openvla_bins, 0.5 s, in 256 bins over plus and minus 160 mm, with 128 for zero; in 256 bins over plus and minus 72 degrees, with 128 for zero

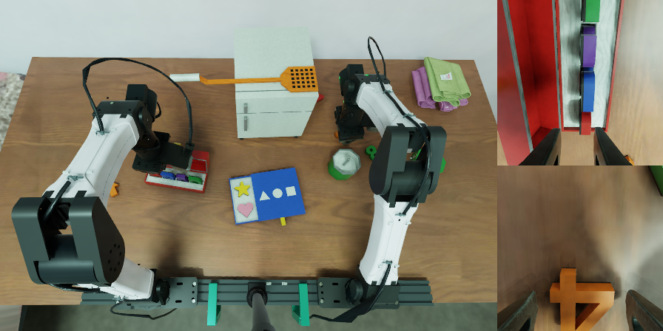R 307 -100 863, 19 35 92, 3 93 -36, 55. L -231 -6 725, -1 35 94, -16 93 -34, 22. Camera 794, 1 -34 -94

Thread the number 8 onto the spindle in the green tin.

128 121 119 129 128 128 158 128 128 128 128 128 128 61
